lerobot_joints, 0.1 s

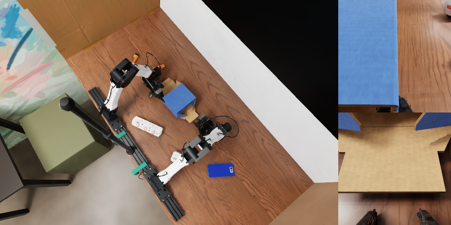R joints 2 144 101 -53 -60 -96, 432 -96 13, -7 86 -51, 100 8 0, 30. L joints 8 122 65 -48 75 107, 331 136 74, 7 -96 -26, -100 -7 -2, 2. Camera 56 -272 1349, 19 24 -95, 81 -59 1
{"right_j1.pos": 1.8, "right_j2.pos": 143.7, "right_j3.pos": 101.2, "right_j4.pos": -52.9, "right_j5.pos": -60.0, "right_j6.pos": -96.4, "right_grip.pos": 31, "left_j1.pos": 8.0, "left_j2.pos": 122.2, "left_j3.pos": 64.6, "left_j4.pos": -47.8, "left_j5.pos": 75.0, "left_j6.pos": 107.2, "left_grip.pos": 3}

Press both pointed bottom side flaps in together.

{"right_j1.pos": 1.8, "right_j2.pos": 143.7, "right_j3.pos": 101.2, "right_j4.pos": -52.9, "right_j5.pos": -60.0, "right_j6.pos": -96.4, "right_grip.pos": 31, "left_j1.pos": 8.9, "left_j2.pos": 125.1, "left_j3.pos": 67.0, "left_j4.pos": -54.9, "left_j5.pos": 78.1, "left_j6.pos": 113.8, "left_grip.pos": 0}
